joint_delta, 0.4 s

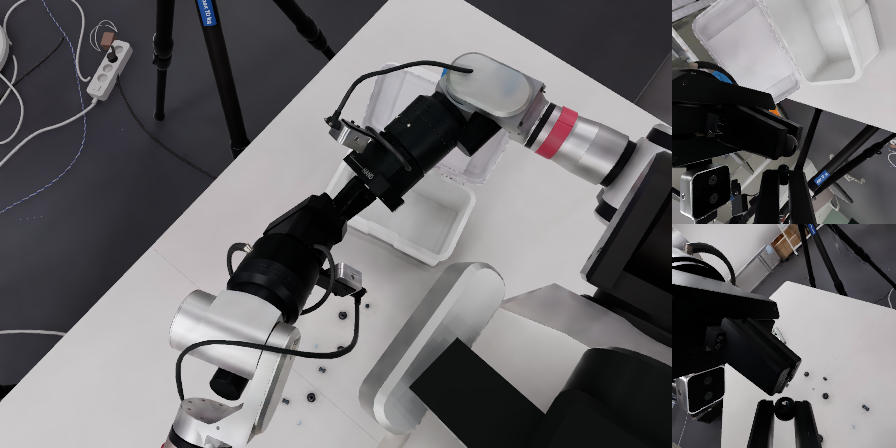R joints -8 -40 -4 -98 67 -73 39, 290 -171 274, 20 94 -29, 72 -34 -61, 14. L joints -50 27 -50 -110 -136 -45 36, 315 -150 302, 24 -83 -51, 40 56 -72, 6. Camera 151 19 940, 19 -24 -95, -78 -62 0

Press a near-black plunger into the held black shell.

R500500500500500500500486 L484495495516535486499494
